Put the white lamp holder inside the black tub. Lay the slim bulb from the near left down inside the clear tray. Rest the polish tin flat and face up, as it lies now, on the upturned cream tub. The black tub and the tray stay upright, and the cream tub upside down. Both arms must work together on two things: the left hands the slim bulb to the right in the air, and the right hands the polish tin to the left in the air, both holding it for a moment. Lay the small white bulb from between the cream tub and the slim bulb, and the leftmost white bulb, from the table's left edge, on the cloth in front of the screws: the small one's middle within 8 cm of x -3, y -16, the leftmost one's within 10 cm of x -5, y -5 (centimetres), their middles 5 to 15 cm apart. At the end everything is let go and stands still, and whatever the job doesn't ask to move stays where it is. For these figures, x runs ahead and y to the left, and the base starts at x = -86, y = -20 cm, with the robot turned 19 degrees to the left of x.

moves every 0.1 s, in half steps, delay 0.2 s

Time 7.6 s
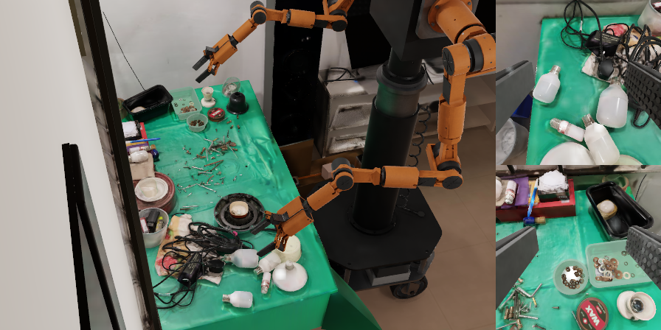C545 R446849718427566483480503598073e581808750 L500860527426565484478499598074e639811552 E500545

B520499499
B520498499
B520498499
B520498499
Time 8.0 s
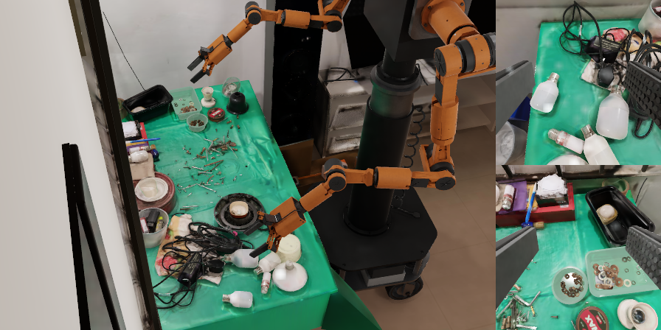C545 R441849717427566483480503598073e576808749 L496860526426565484478499598074e635811551 E500545

B520499499
B520499499
B520499499
B520498499
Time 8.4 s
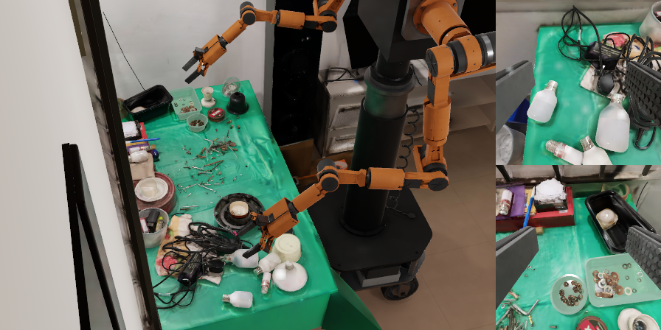C545 R437849716427566483480503598073e572808749 L491860525426565484478499598074e630811550 E500545

B520498499
B520498499
B520499499
B520499499
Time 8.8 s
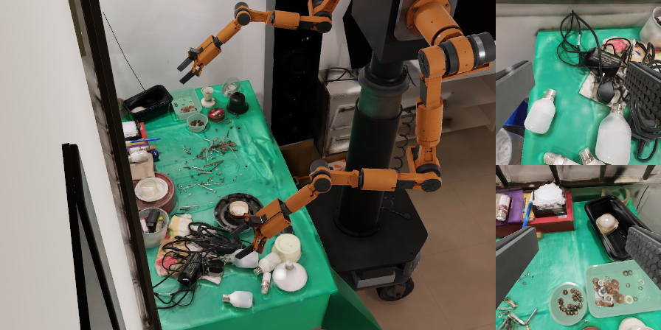C545 R431849716427566484480503598073e566808748 L485860525426565484479499598074e624811549 E500545

B515499499
B510499499
B506499499
hold
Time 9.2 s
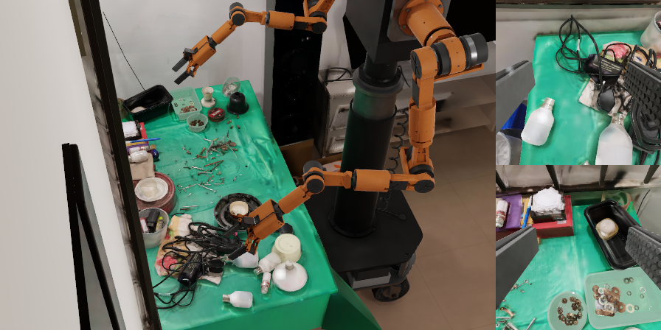C545 R427849715427566484480503598073e563808747 L481860524425565484479499598074e620811549 E500545

hold
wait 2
R512512512 L515512509498494491500
R524526525500500498500 L527520518495486483500
R542546545503500494493 L541532532493478474500
